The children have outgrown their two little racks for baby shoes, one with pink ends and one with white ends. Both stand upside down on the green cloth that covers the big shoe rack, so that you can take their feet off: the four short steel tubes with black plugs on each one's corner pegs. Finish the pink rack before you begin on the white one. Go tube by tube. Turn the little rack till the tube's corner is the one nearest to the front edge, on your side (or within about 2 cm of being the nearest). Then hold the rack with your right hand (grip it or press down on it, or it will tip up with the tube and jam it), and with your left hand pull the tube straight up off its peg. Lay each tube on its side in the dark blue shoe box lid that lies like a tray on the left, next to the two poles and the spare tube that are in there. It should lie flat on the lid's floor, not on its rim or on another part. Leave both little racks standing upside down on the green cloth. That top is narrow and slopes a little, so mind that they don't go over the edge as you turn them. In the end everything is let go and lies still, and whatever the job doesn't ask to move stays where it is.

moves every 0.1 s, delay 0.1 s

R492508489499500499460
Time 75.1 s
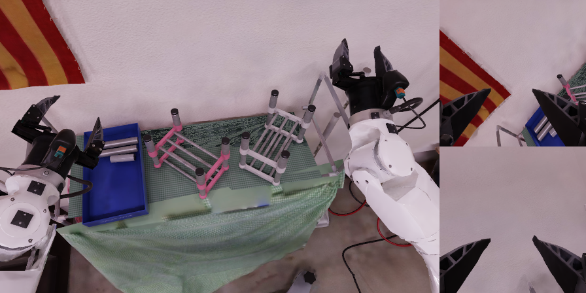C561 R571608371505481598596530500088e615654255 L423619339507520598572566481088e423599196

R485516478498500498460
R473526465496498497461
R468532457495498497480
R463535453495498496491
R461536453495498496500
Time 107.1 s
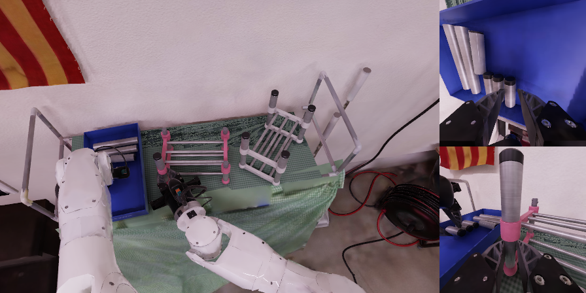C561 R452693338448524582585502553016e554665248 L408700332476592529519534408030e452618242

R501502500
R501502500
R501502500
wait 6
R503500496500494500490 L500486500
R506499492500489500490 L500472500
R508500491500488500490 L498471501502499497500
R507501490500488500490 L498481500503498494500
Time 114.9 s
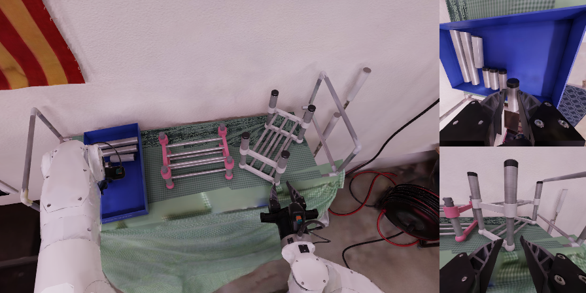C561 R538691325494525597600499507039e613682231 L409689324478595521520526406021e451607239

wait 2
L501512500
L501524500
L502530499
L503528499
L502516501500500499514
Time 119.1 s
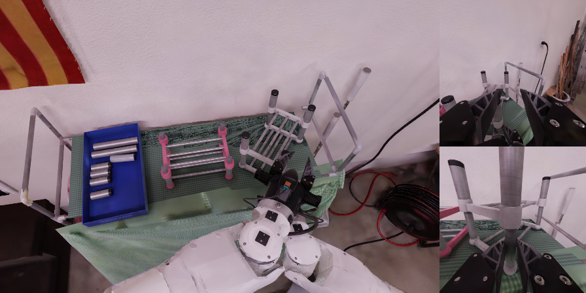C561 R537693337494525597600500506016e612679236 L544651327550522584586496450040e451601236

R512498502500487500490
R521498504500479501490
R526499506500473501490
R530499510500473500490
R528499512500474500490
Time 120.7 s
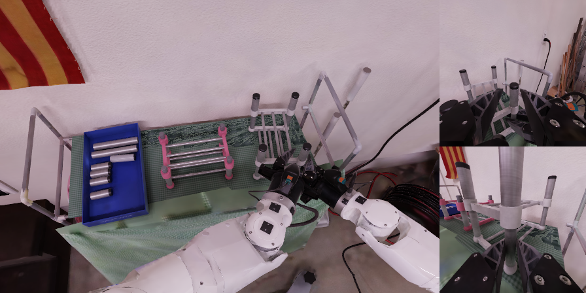C561 R549693342436524573575503566016e636662232 L549661335550522584587496450040e458607243

L514521520
L509512513500500500460
L505506505500500500460
L502500501500500500474
L500500501500499500480
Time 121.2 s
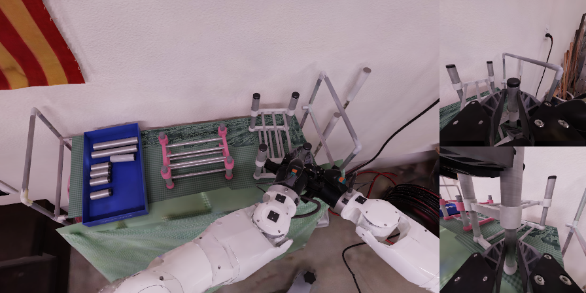C561 R549693342436524573575503566016e636662233 L553667341550522584586496450021e465613247

L499490502500499500480
L499480502500500500480
L498471502500501503490
L498469503499501505490
L484463504495503513490
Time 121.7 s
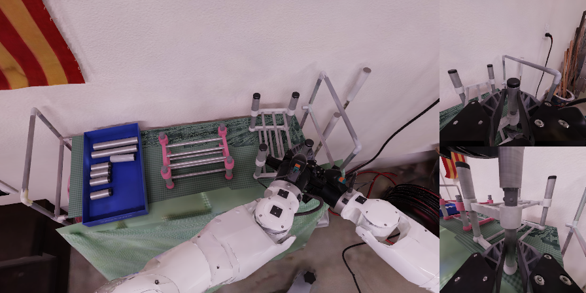C561 R549693342436524573575503566016e636662232 L553660341549526583586499449021e463607244

L472460504492505520490
R500500499500500500524 L449457509494504521490
R501500498500500500524 L436467508494504522490
R508495489501500501520 L425482508493503520490
R514489481 L425486507494503518490
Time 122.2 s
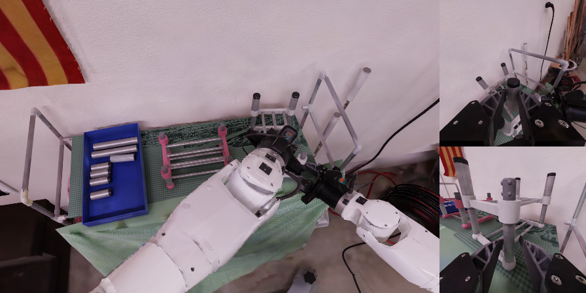C561 R551694341436525573576503565037e637661232 L533650342543554572577520439021e459592236

R514490483501502501500 L424497506494502517490
R509491487501505500500 L426501505495502516490
R497491484501513500500 L427507503495502515490
R488492481501521500500 L427510503495502514490
R464494476500525501500 L428513502494502514490
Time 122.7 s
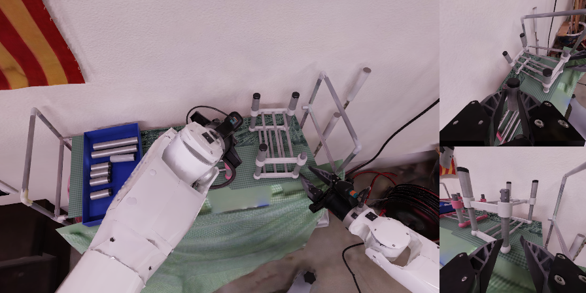C561 R557692334451525583586500551039e641659226 L498651344529572563564534431021e455588230

R450495477501526501500 L429515502495502514490
R456494482501514503500 L458510502497500508490
R449493489500515503500 L459514501496501508490
R446494498501527499500 L447519500495503512490
R428494498501527502500 L431526500494502515490
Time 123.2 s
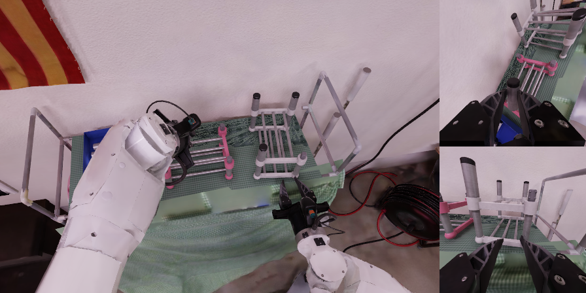C561 R538692328497525597600496504039e613678232 L466659345514583555552541425021e454591233

R438496505501528501500 L435528500494503515490
R462496508501522501500 L436532500493503516490
R477496506500516501500e436497493 L438535499493503516490
R494497505500509501500e464503486 L442541499492504518490
R495502499498502502500 L446545498491504521490
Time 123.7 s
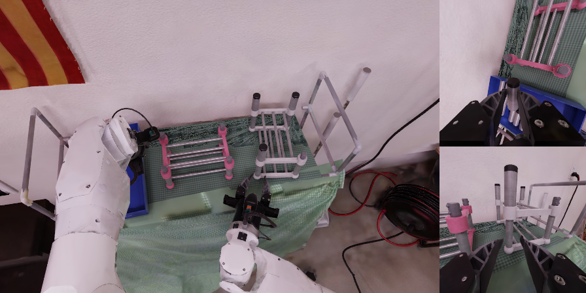C561 R521690331530523593595496471039e573684237 L437673345495589546536545418021e456601239

L465541498491504519490
R499498501 L482535499492504516490
R499497501e492505489 L495519501496503509490
R499497501e492505489 L501508500498501503490
R498502498
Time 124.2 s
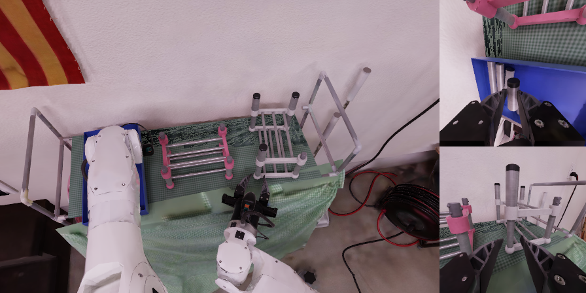C561 R521691330530524592595496470039e569686234 L424688345474589537520542411021e461615246

hold
R500497501
R501498501
hold
hold
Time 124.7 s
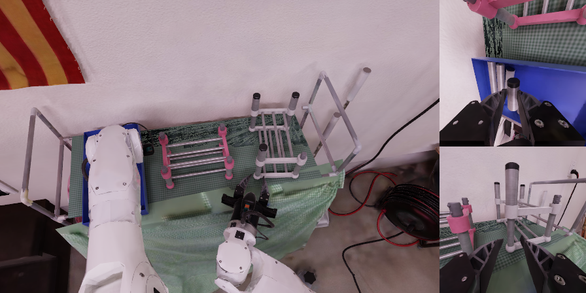C561 R521691331530524592595497470039e569686233 L424688345474589537520542411021e461615246

hold
hold
hold
R504502513 L500512499
R508505525 L500524499500501500490
R512505530 L501531497
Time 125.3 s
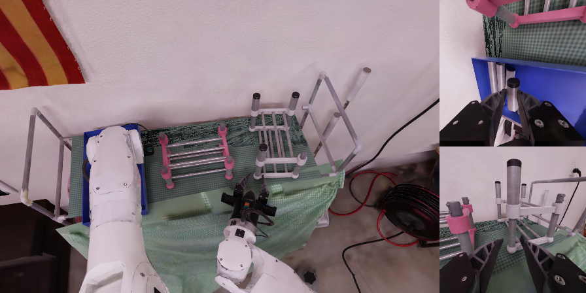C561 R521691333529524592596497471039e568686233 L424690345473589537519543412021e461616246

R511505528e494495505 L501529497
R508503518500501500460e493498499 L501518499500500499514
R504504506499501501460 L501508500500500499509
R501503501500501500474 L501500501501500499507
R501502500500501500484
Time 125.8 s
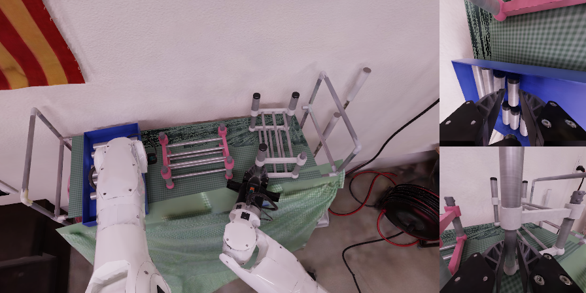C561 R525693342530524592595497470016e567684235 L424699344474589537518542411030e461621247

R501502500499500500484
R501502500499500500484
R501502500
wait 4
R505501498500494500490 L500487500
R509500495500489500490 L500473500
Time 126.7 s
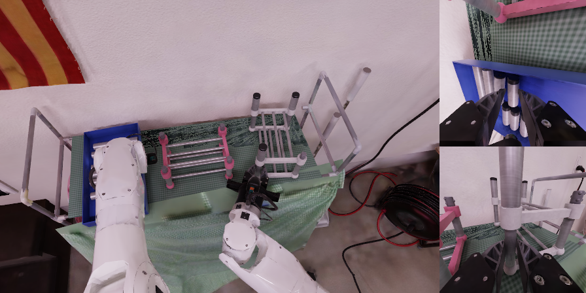C561 R525693342529524593596498471016e570684235 L424699344475589537519542411030e461620247

R517500492500482500490 L499465501
R521499491500477501490 L498467501
R525499492500475501490 L497481500
R527499494500475501490 L498492500
R527499497500474500490
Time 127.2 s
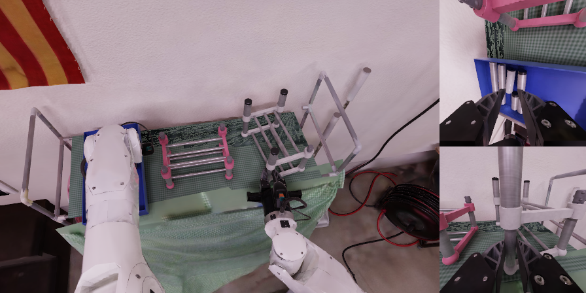C561 R532692339486525596599501514016e601687229 L425686345475589537519543412030e461613246

R527499498501474500490
R527499501501475500490 L497500500
R526500502500475500490 L497500500
R525500505500476500490
R525501507501477499490
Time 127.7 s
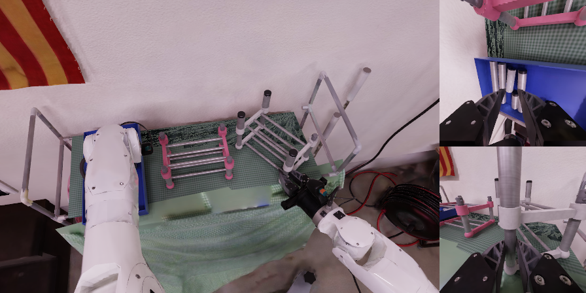C561 R542692338442524578580504559016e628675227 L424686345474589537519543412030e461613246

R519502507501483499490
R515502507500489499490
R507502504500496499522
R504502503500502499522
R500501500500513499518
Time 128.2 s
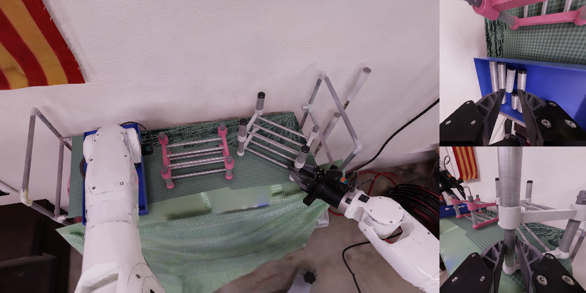C561 R548693340430524567570503571034e631670229 L424686345474589537519542411030e461613246

R497499499500523499500
R492498496501531499500
R493497497501536499500
R493496496501538499500 L514492499500500496511
R493496497501538499500 L527484498501501491511
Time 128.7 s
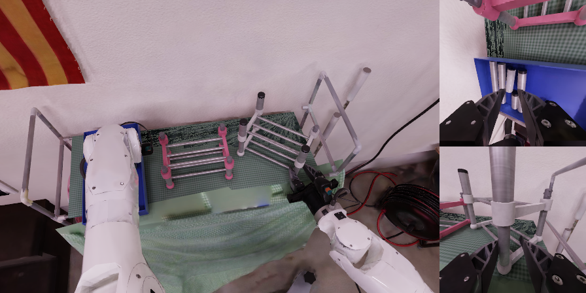C561 R552694342484525595598498517037e617681227 L426686344476590537519541411034e461611245

R495497499501538500500 L545471499503501485507
R497498500501539500500 L553464498503500482500
R498498499500533499500 L559461498503500480500
R498497499500527499500 L559462498504501480500
R500496500501516500463 L560465497504501480500
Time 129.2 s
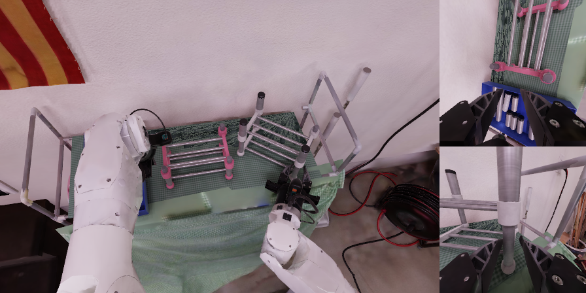C561 R554694341541524588591496459037e586689231 L449673343501592540529538412040e459600240

R497497501500506500463 L561467497503500480500
R500496501500502500476e484502493 L563471497503501480500
R500495501501501500484e484504490 L564473496503501479500
R504498501500496501484 L565477495503501479500
R508497503500490501484 L565480496503501479500
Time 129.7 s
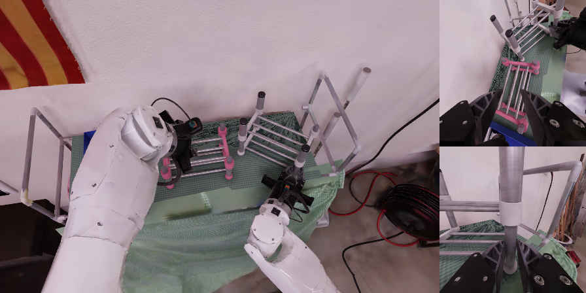C561 R553694341547524585588496452016e579689230 L485657341537582544541528413040e456593235

R514496507501483501490 L567485495502501479500
R516495509501479501490 L568489496502501478500
R518495511501477501490e558500489 L569495496502501478500
R517495513501475501490 L568499497502501478500
R515495514502476501490 L569505499502502477500
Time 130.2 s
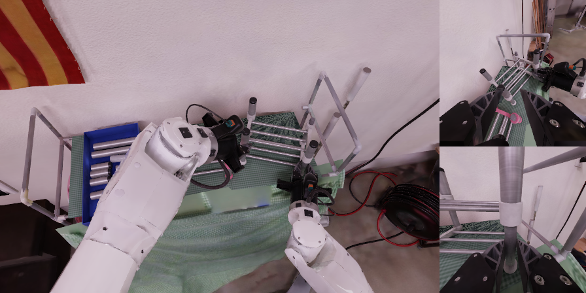C561 R558694346510526596600499490016e600690226 L519651339565559547549515414040e454597236

R514496514502479500490 L568510500502502476500
R509497511501484500490 L567518504502502476500
R506497508501489500490 L566521507501502475500
R503497505501494500490 L550522510500501480500
R502497503 L537520510500501484500
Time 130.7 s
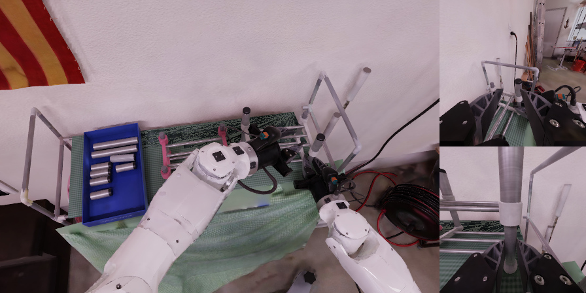C561 R562694350484525595599500517016e616684225 L550657342584526547549498413040e459612244

R501497502 L519510507500500491500
R501497501 L507506501
R501497501 L501498501
R501497501 L500497501
R501497501 L500497501
R500497501 L500497501
R500497501 L499498501
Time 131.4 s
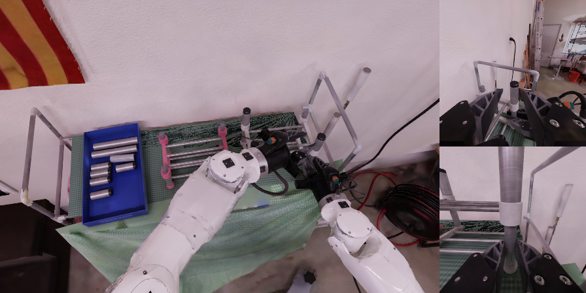C561 R562694351484525595599500517016e617684225 L555660344586520547548494413040e465621248

R500497501
R500498500
R500498500
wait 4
L511509504
L521519509
L529523508
L529520508
L520511505500501500460
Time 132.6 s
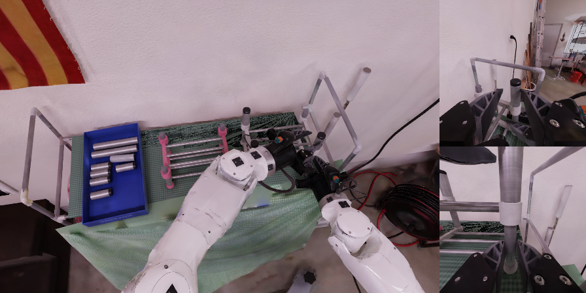C561 R562694351484525596599500517016e617684225 L562666348586519547549494413040e471625250

L511507501500501500460
L504502500500500500474
L502502500500500500480
L502492500500500500480
L501482500500500500480
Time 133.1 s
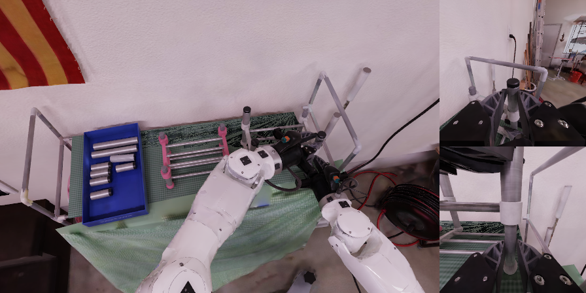C561 R562693351484525596599500517016e617684225 L565667349586520547549494413021e475626251

L501476500499498499490
R500503500 L502474501498496497490
R501503500 L496472500492491493490
R500502500 L488474499486485491490
L473473497483481489490
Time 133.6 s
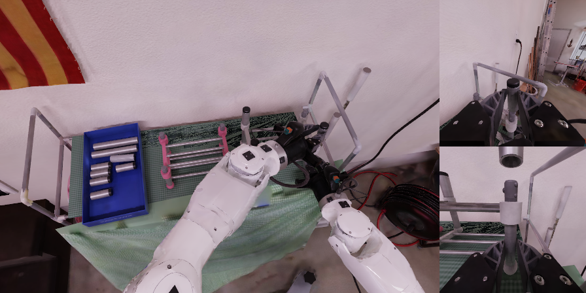C561 R562693351484524596599500517016e617684225 L562655350580520557560479423021e468620248

L462474494481479487490
R500501500500500500524 L446480494481477487490
R500501499500500500524 L438485492481478487490
R502497487500500500520 L432493491482479488490
R505494474 L430497492483480489490
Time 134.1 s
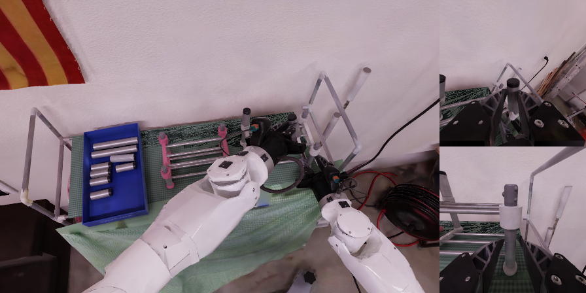C561 R562693349484525596599500517039e618684224 L536647348558528576574443465021e449614239

R501494471500501500500 L430502492485481489490
R496495474500502499500 L430504492486482490490
R472497477500503500500 L430509492486483491490
R452499478500504500500 L430510492486483491490
R435500481500503501500 L431514492486483491490
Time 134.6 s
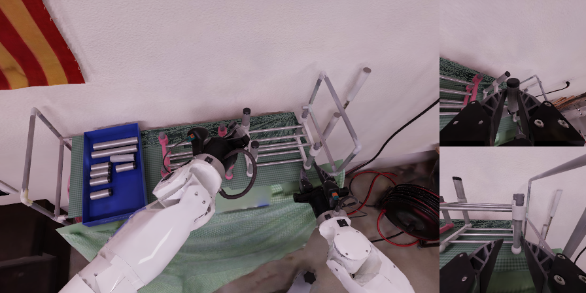C561 R554691337490525596599498511039e613687220 L501651345538543582567426507021e434614226

R432498485500503501500 L432515492487484491490
R432500489499503501500 L431517493487484491490
R433500491500504501500 L429519493486483491490e487516483
R447501496500504500500 L431523493486482491490e489518487
R460501500499503500500e465495513 L433526493486482490490
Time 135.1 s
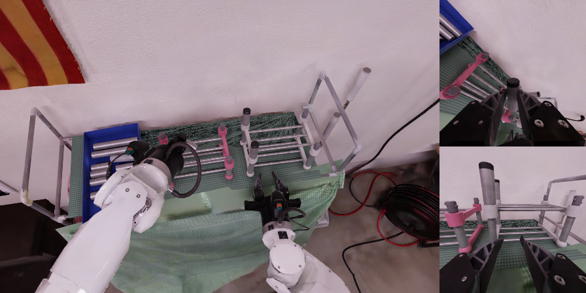C561 R523691332497525597600499504039e589692225 L467659342523558578548423543021e426619218

R482500502e484495509 L434530492484482490490
R494499501 L435529493484482490490
L438533494483480489490
L441539493481478487490
L455542495480478487490
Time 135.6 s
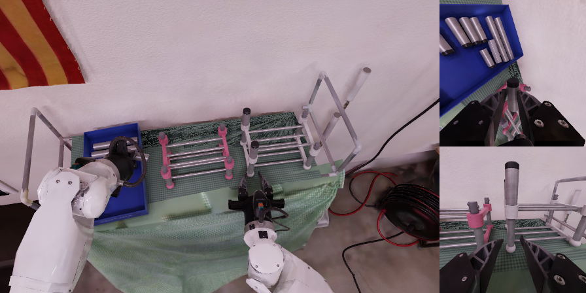C561 R518691333498525597600499502039e582691227 L434674338510577563513436576021e427627220

L466541497480477487490
L486531500484482489490
L497523501488486491490
L503512502494493495490
L504505502
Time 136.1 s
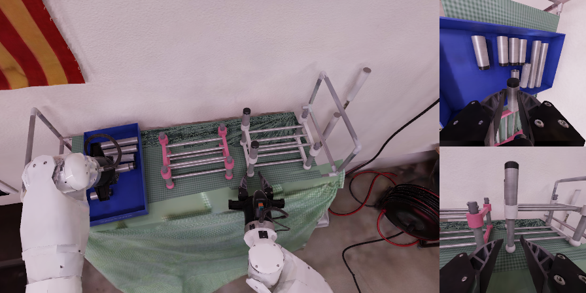C561 R518691333498525597600499502039e582691227 L423687337508589545480457588021e437632231

L503501501
L502501500
L502501500
hold
hold
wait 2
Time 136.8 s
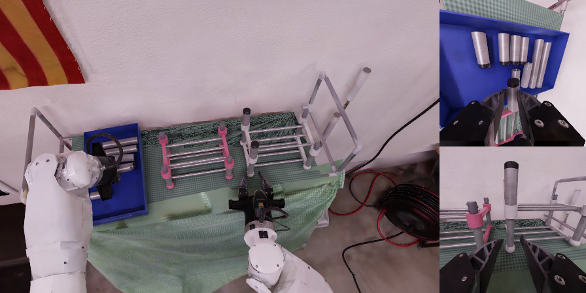C561 R518691333498525597600499502039e582691228 L424688337508589545480458588021e438633232

hold
R499503512 L502512499
R499505525 L504524498500501500490
R498504530 L502530497
R498503528 L499527497
R498502516500499500460 L499516498500500500514e503515500
R498499507501499500460 L499508499500500500509e504513501
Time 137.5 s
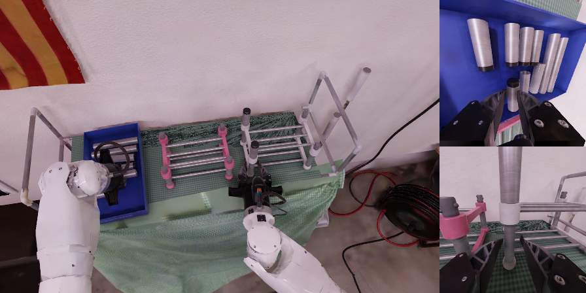C561 R519694345499525597600499502026e580688233 L424698337507589544481458589022e438637232

R498499502501499500474 L503503501500501499507
R499499501500500500484 L502502500
R499499500500500500484
R499499500500500500484
hold
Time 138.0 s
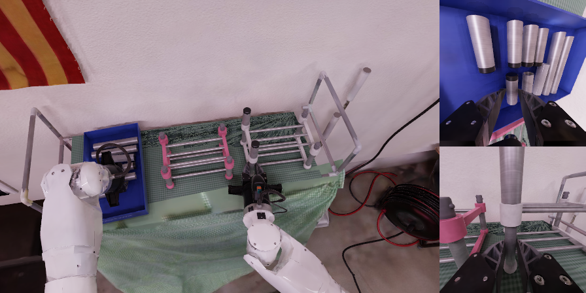C561 R518694345498525597600499502016e584687233 L425699337509589544482458589030e438639231

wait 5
R503498496500493500490 L499487500
R507497493500487501490 L499473500
R516497489500480501490 L501468501503502503500
R519496487500474502490 L503472500505505506500
R524496488501473502490 L518469494509512513511e479510473
R526496490501473501490 L531462490512516520511e475512466
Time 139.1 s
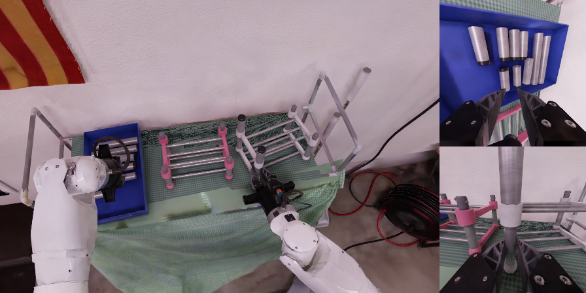C561 R522693340465526590593502536016e602686231 L427687337505588548490453588032e435637228

R527497492501472501490 L551464487513518520507
R528497494501472501490 L558469484512518520500
R529498499501473501490 L563475484511518519500
R529497501501473501490 L565478485511517518500
R528498503500474501490 L568481486510516517500
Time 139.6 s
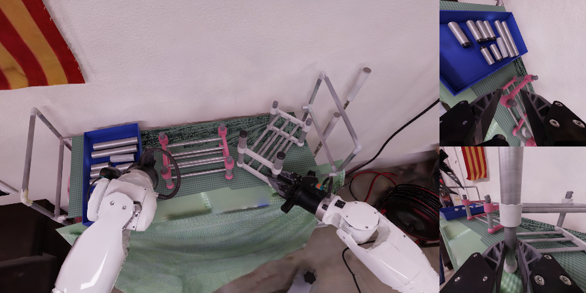C561 R532693334422523559561504579016e626673232 L453670330493574567534439572040e427639218

R526499504500474501490 L570482487510516517500e503490509
R521500506500480501490 L573484490510516517500e508488516
R514500506500486501490 L573484491510516517500
R506499503500493501490 L576486492510517517500
R502499503 L577488493510517517500
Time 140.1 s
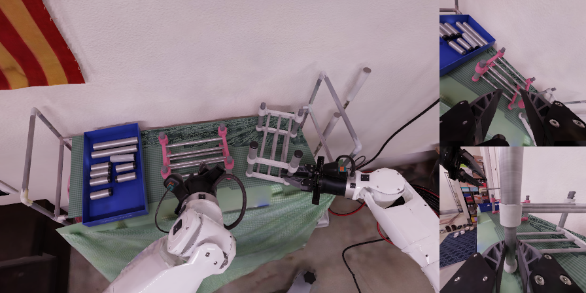C561 R542693335406522526527506596016e623665243 L489661325492556582572446544040e432635225

L578491494510517517500e528483533
L578492495511518518500e532479534
L577493499512519520500
L577496500512520521500
L570501504512520522500
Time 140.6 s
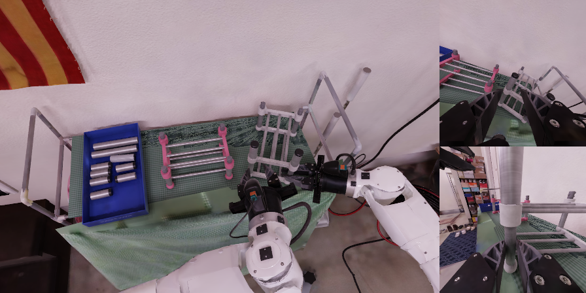C561 R542693335406522526527506596016e622665244 L522657323501538592593466513040e445629239

L563503508513521523500e536483520
L540506509510516518500e522484511
L521504509508512514500
L507503506504506507500
L501502502501501502500
